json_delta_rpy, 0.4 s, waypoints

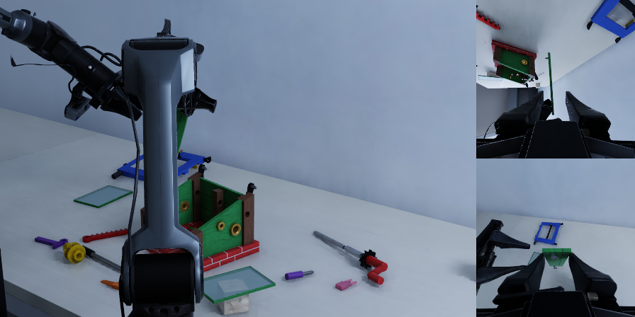R 443 102 228, 64 51 -57, 43 -86 -27, 45. L 422 191 211, 43 -67 -61, 88 45 14, 43. Camera -577 -894 577, 73 61 -31, 64 -77 0

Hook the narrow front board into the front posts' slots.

{"right": {"position": {"x": -3.3, "y": 6.2, "z": 36.9}, "rotation": {"roll": 2.3, "pitch": -3.7, "yaw": 0.9}, "grip": 0.00}, "left": {"position": {"x": 0.2, "y": 0.4, "z": -0.1}, "grip": 0.42}}
